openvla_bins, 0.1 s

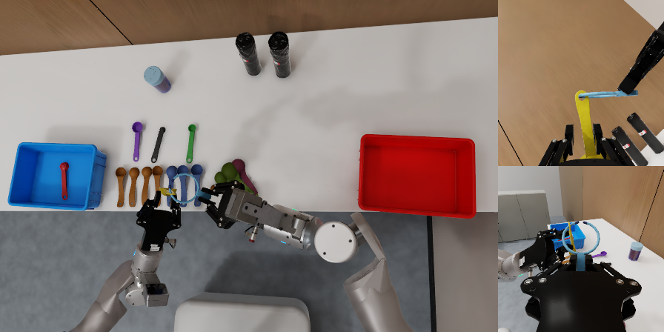R -83 56 642, -86 -25 44, 33 -94 12, 11. L -165 64 668, 35 -81 -46, 90 16 41, 25. Camera 861, -17 -18 -97

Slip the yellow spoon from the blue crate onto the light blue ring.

128 128 128 128 128 128 0 128 128 128 128 128 128 94
